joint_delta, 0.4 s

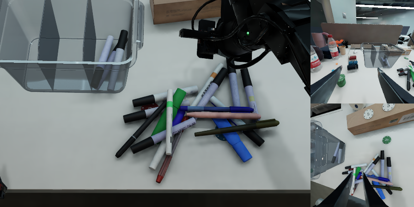R joints 22 112 103 -51 -7 23, 450 -99 158, 38 30 -87, 8 -95 -29, 26. L joints -1 2 1 2 0 0, 250 300 178, 100 -1 -1, -1 -100 0, 88. Camera 0 1 847, 44 -1 -90, 2 -100 2

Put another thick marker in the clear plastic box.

R485492422510571450499
